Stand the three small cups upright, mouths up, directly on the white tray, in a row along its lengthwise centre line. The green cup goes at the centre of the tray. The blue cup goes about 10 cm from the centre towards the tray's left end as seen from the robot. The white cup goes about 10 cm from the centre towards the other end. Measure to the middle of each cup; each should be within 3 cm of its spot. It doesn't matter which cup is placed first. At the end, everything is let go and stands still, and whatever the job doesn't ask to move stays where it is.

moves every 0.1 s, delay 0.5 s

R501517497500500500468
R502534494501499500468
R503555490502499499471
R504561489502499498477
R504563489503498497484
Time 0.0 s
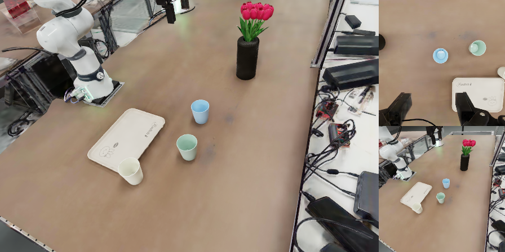C549 R483578419501600503453503412063e378519469

R505563491503498497491
R504563489503498497500
R504563489503497498500
R504562490503498498500
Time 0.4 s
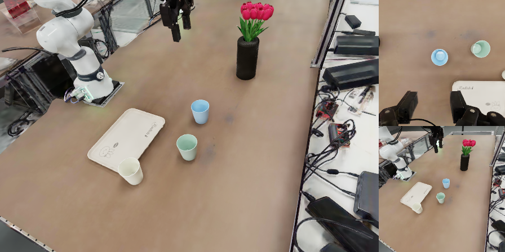C549 R484597416501600505454505412041e379519467

R505562490503498498500
R505562491502498498500
R505561492502499498500
R505548495
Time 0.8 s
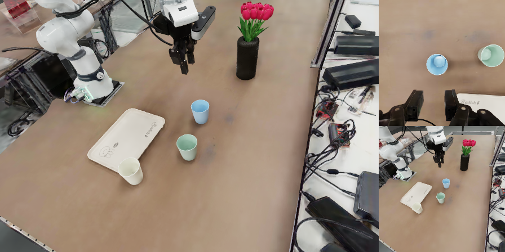C549 R485624412504599510457510410032e384522463

R503536499
R503515501
R501504501
R501498500
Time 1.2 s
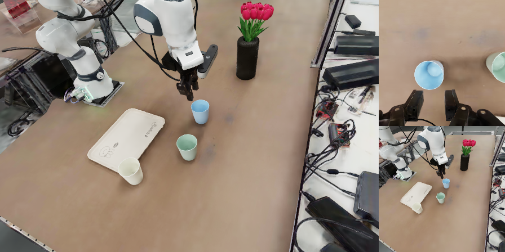C549 R487653407505599514459514410032e394527457

R500498501
hold
hold
R500514500
